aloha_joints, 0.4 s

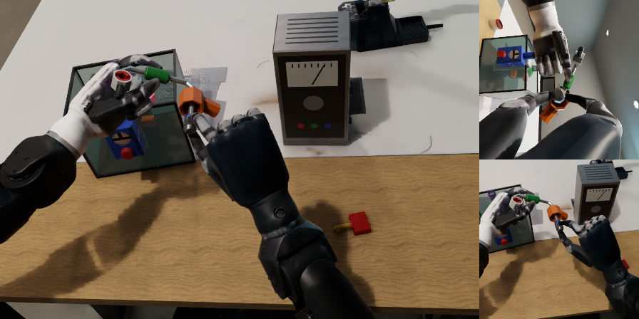R joints -24 -12 33 -13 -62 3 -23, 417 23 263, 53 85 0, 8 -4 100, 15, tips -19 79 180, -21 122 188, -26 87 129, -44 91 126, -64 96 121. L joints -38 36 -33 -15 -52 14 25, 489 86 283, 13 -94 31, 98 16 7, 17, tips 10 99 157, 9 149 162, 19 114 109, 37 109 105, 54 114 103. Camera 12 -189 710, 60 23 -76, 19 -97 -14
[-0.658, 0.634, -0.582, -0.254, -0.905, 0.246, 0.433, 0.22, 0.010, 0.099, 0.157, 0.009, 0.149, 0.162, 0.019, 0.114, 0.109, 0.037, 0.109, 0.105, 0.054, 0.114, 0.103, -0.426, -0.202, 0.575, -0.228, -1.076, 0.047, -0.408, 0.18, -0.019, 0.079, 0.180, -0.021, 0.122, 0.188, -0.026, 0.087, 0.129, -0.044, 0.091, 0.126, -0.064, 0.096, 0.121]

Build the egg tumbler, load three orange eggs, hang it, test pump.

[-0.660, 0.639, -0.581, -0.253, -0.910, 0.248, 0.425, 0.00, 0.010, 0.099, 0.157, 0.009, 0.149, 0.162, 0.019, 0.114, 0.109, 0.036, 0.109, 0.105, 0.054, 0.114, 0.103, -0.416, -0.204, 0.577, -0.257, -1.087, 0.061, -0.383, 0.00, -0.019, 0.079, 0.180, -0.021, 0.122, 0.188, -0.026, 0.087, 0.129, -0.044, 0.091, 0.126, -0.064, 0.096, 0.121]
